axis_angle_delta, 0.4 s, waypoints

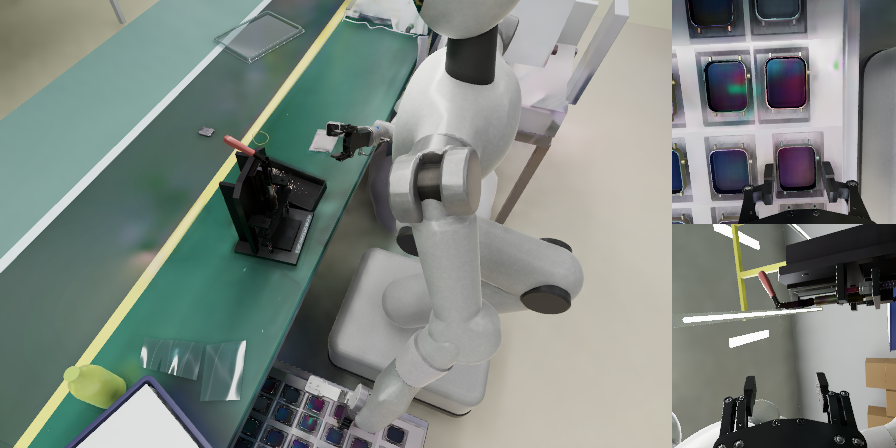R 269 -94 509, 35 83 43, -4 47 -88, 57. L 50 440 23, 25 0 -97, -2 -100 0, 45. Camera 1 640 1249, 20 -54 -82, -94 -35 0

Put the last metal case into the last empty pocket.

right position: 0.0 0.0 0.0; gripper: 5.8
left position: 0.0 -0.1 0.7; rotation: -0.38 0.65 0.66 0.1; gripper: 4.3
